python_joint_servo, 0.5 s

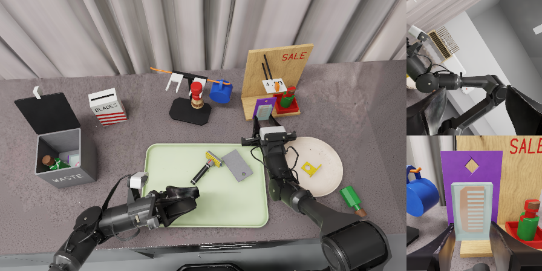R joints 22 95 -39 18 -50 -9, 448 -188 110, 99 11 -5, 11 -99 -2, 38. L joints -21 62 -34 64 -66 -114, 172 22 253, 18 -97 18, -56 5 83, 69. Camera 17 -8 848, 46 0 -89, -3 -100 -2
right.servo_j([0.376, 1.652, -0.689, 0.315, -0.874, -0.161])
right.gripper.move(0.038)
left.servo_j([-0.372, 1.080, -0.590, 1.112, -1.146, -1.981])
left.gripper.move(0.069)

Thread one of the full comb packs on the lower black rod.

right.servo_j([0.322, 1.679, -0.747, 0.257, -0.880, -0.145])
right.gripper.move(0.027)
left.gripper.move(0.070)
